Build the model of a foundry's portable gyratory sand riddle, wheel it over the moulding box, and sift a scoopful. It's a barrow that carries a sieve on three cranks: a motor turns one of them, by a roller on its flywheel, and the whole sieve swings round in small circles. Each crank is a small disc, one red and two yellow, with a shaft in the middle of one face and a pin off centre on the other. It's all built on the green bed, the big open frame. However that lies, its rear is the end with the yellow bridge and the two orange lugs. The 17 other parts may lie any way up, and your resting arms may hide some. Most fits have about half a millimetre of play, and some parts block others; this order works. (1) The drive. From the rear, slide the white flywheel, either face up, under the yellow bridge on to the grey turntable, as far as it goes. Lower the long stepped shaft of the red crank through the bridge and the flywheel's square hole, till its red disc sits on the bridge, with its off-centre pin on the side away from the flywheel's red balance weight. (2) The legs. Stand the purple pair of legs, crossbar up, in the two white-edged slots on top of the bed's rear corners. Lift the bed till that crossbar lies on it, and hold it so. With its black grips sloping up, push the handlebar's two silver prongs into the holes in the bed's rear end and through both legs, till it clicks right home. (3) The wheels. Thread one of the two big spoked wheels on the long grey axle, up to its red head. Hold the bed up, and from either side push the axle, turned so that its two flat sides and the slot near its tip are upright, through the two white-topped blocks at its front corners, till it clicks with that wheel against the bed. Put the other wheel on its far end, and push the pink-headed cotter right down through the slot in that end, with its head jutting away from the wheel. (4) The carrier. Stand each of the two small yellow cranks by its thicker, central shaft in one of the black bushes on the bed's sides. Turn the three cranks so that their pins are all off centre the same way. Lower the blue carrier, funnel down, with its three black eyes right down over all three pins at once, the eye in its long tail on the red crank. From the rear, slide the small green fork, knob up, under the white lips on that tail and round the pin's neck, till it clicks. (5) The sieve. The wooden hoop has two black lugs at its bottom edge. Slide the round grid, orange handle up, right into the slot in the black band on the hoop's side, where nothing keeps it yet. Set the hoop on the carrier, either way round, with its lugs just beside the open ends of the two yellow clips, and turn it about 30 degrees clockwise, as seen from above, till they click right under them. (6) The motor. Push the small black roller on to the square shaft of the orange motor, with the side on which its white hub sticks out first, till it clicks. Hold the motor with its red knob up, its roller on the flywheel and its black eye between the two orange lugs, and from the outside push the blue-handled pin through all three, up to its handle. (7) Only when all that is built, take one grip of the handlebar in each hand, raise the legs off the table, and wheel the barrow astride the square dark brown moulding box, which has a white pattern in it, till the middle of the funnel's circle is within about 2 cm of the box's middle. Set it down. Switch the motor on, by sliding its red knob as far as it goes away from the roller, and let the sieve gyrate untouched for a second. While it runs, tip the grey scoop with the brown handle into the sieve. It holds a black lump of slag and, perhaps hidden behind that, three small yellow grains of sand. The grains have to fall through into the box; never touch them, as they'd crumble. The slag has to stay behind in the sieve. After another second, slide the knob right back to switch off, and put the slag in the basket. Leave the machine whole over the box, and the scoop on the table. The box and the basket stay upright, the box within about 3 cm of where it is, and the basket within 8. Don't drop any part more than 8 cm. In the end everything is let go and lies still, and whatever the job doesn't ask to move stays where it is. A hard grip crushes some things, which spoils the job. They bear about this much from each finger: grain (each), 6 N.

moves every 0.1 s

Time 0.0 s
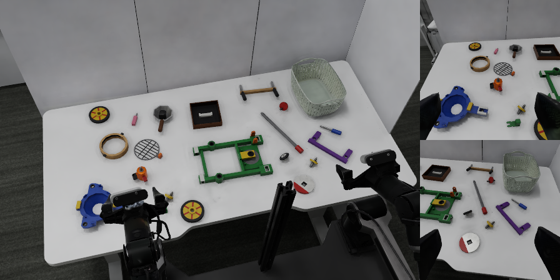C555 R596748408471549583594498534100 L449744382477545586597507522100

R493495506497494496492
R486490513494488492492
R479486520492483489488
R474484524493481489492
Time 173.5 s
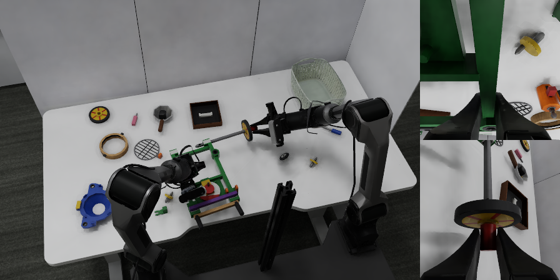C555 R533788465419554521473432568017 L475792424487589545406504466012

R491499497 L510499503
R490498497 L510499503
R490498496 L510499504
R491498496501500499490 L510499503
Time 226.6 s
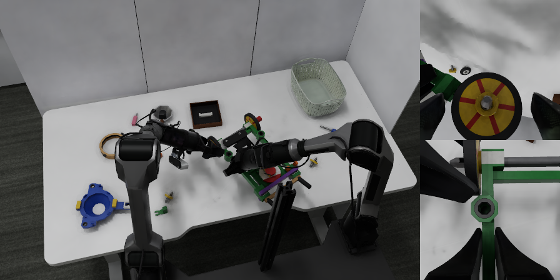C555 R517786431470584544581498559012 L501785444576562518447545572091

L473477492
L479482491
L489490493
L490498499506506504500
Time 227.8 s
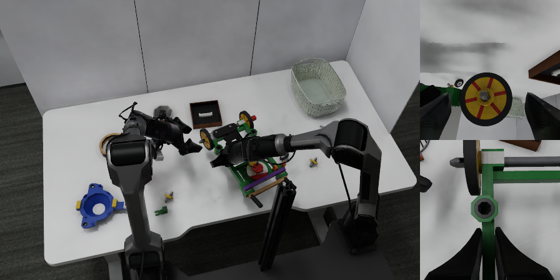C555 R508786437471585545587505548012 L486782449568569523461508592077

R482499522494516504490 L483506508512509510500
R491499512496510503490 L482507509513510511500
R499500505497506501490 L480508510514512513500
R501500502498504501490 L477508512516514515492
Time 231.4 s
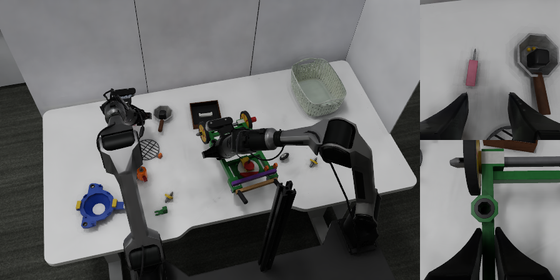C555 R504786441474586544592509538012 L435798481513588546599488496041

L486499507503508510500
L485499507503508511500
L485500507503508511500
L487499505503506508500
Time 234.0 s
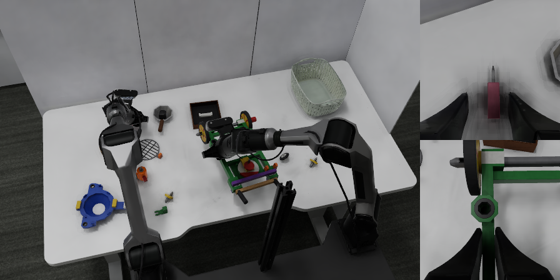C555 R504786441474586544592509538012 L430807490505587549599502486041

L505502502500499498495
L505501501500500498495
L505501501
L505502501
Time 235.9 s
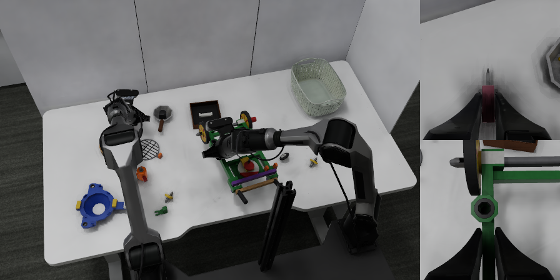C555 R504786441474586544592509538012 L431808491507587549599500487012

L499483499
L500476500
L499470501
L498476502
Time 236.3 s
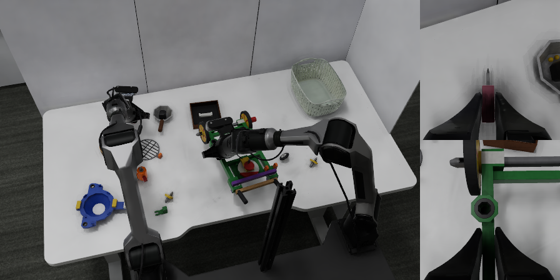C555 R504786441474586544592509538012 L432802490507587548599499486012

L498484503
L498491503
L498494503
L498494503
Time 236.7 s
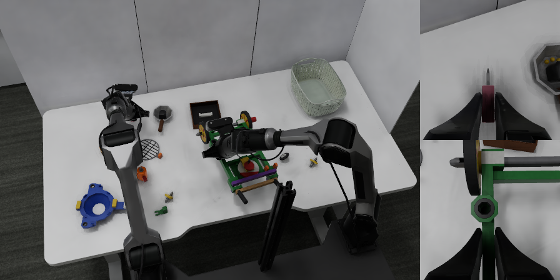C555 R504786441474586544592509538012 L432801490507587548599499486012

L498494503
L498495503
L498496502
L499497501
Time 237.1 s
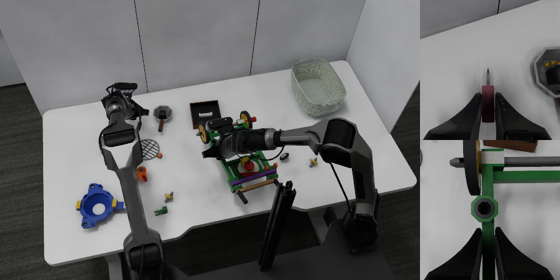C555 R504786441474586544592509538012 L431800491507587549599500487012

hold
hold
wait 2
R500512500 L507498496499495494490
R500525500501500499490 L514496492497489488490
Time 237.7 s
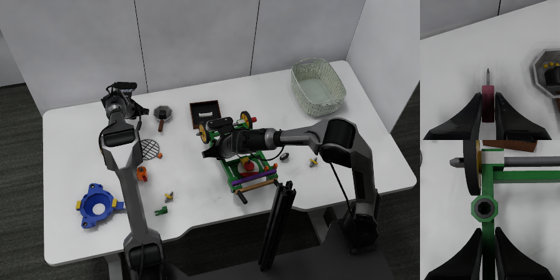C555 R504786441474586544592509537012 L431799491507587549599499487012

R501524500 L519495489496485484490
R500520500 L524495487495483481490
R500513499 L527496487495483480490
R499509498 L527496487494483480490
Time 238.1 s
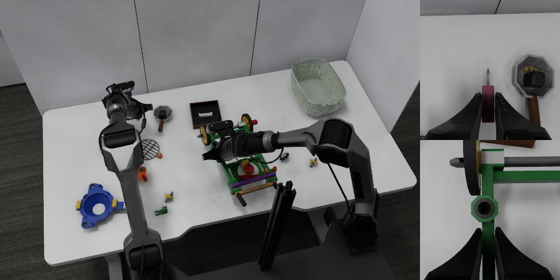C555 R505790442475586545593509536012 L436796487513587548598482506012

R499508498 L527496487494483480490
R500508498 L526496487494483480490
R500507499 L527495487493484480490
R501506499 L527495487493484480490
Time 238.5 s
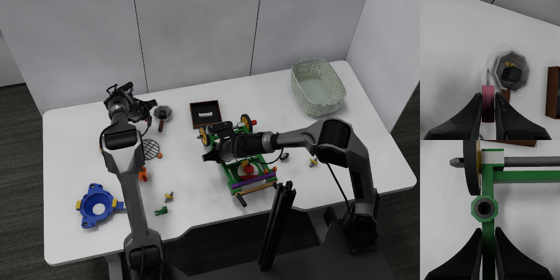C555 R505791442474586545593508537012 L443793484521586546590464526012

R501503499 L527495487492484480490
R500501500 L527496486492484481490
L527496486491484481490
L527495487491484481490
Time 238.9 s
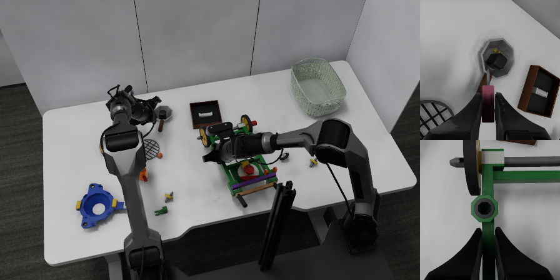C555 R505792442475586545593508537012 L451790479530585544572449547012

L527495487491484480490
L527495487490485480490
L527495486490485481490
L527495486489485481490
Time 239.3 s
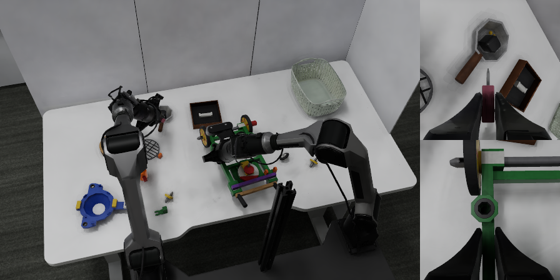C555 R505792442475586545593508537012 L458788476538582543551442564012

L527495486488485481490
L527495486488485481490
L527495486488486481490
L527495486488486481490
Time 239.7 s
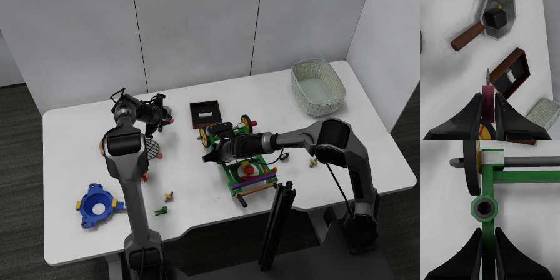C555 R505792442475586545593508537012 L465785472547578541527443578012

L527494486487486481490
L527494486487486481490
L527494486486487481490
L526494486486487482490
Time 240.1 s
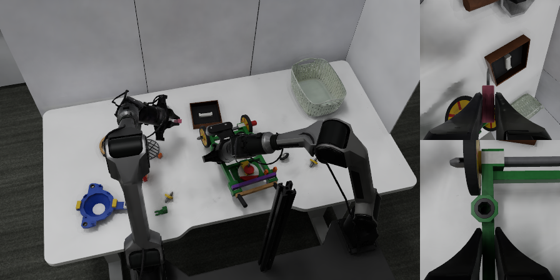C555 R505792442475586545593508537012 L472782468555574539504451587012

L526494486485488482490
L527494485484488482490
L527494485484488481490
L527494485484488481490
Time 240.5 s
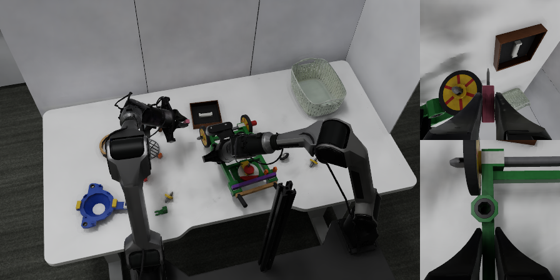C555 R505792442475586545593508537012 L479780465561570536486465592012

L519496489489492487490
L518496490489493488490
L517497491489494489490
L518497490489494489490
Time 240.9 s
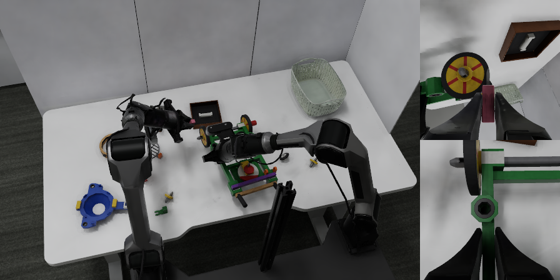C555 R505792442475586545592508537012 L484778462567566535471480594012

L514498492492496491490
L512499492493496492490
L512499493493496493490
L513499492492496492490
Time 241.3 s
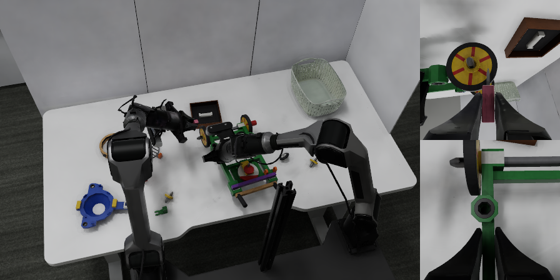C555 R505792442475586545592508537012 L487777461569563534465488593012

L513498492492497492490
L513498492492497492490
L511499493493497493490
L509500494495498495490
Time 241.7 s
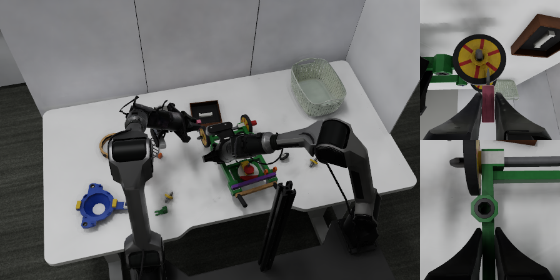C555 R505792442475586545592508537012 L489776460572562533461496592012

L507501495497499496490
L506501496498500497490
L505501497
L505501497
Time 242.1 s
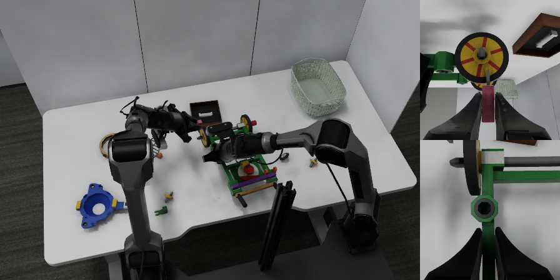C555 R505792442475586545592508537012 L490776459572561533461498592012

L504501497
L503502498
L501502499
L500501499
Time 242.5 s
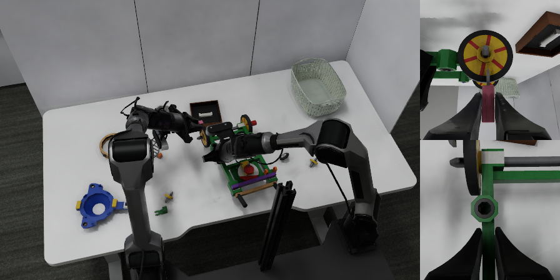C555 R505792442475586545592508537012 L491776459573560532461499592012

L500501500
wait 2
L500504500
L501507499500501501490
L501506499
L501508499
L501509500500501502490
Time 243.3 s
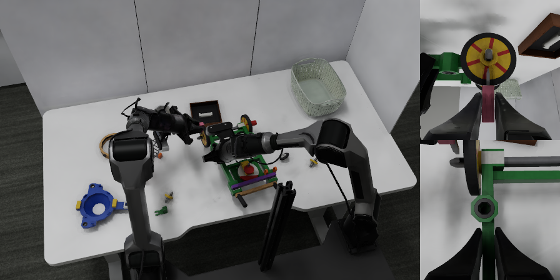C555 R505792442475586545592508537012 L491778458574560531462499592012

L500507500
L499505501
L498504502
L498503502
L498503502
L498503502
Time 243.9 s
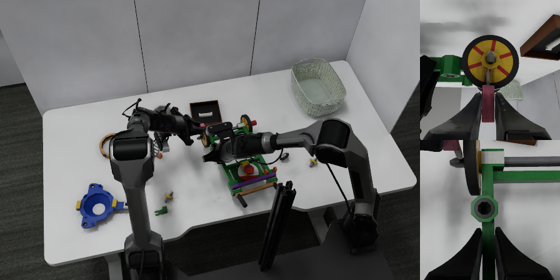C555 R505792442475586545592508537012 L492779458574560530462500593012

L498503502
L498502501
hold
hold
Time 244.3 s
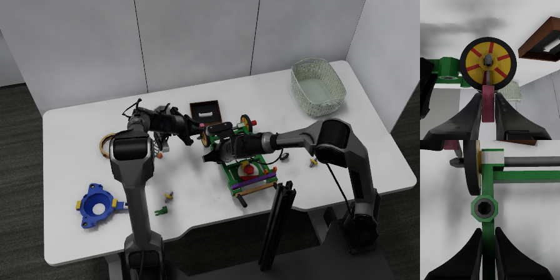C555 R505792442475586545592508537012 L491779458573561531462499592012

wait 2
L501501500
L501501500501500501490
L501502500
L500503500
L500502500
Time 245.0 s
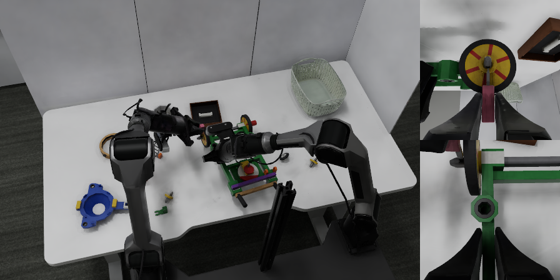C555 R505792442475586545592508537012 L491780458572562531463497593012

L500503500
L500502500
hold
hold
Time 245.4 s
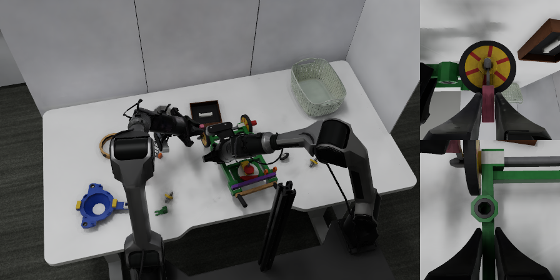C555 R505792442475586545592508537012 L491780458572562531463497593012

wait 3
L500502500
L500502500
L500504500
L499505501
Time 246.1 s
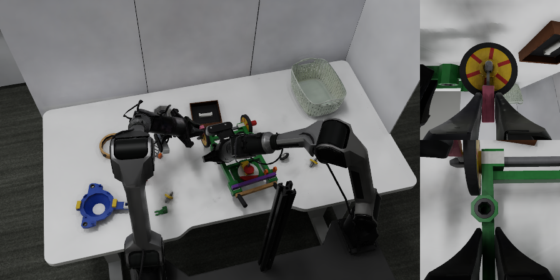C555 R505792442475586545592508537012 L491781458572562531463498593012

L499504501
L500502500
hold
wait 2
L499502500
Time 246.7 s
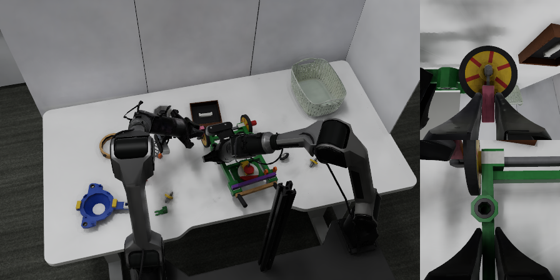C555 R505792442475586545592508537012 L491782458572562531462498593012

L499505500
L499507500
L498507500
L498507500
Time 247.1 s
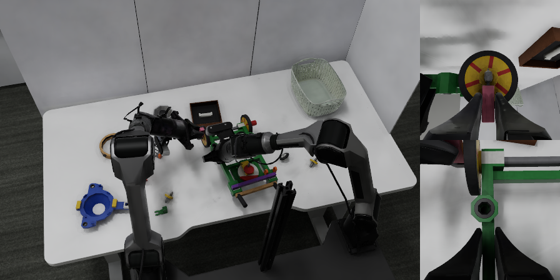C555 R505792442475586545592508537012 L491784458572562531463497593012

L498508500
L498508500
L498506501
L499504501
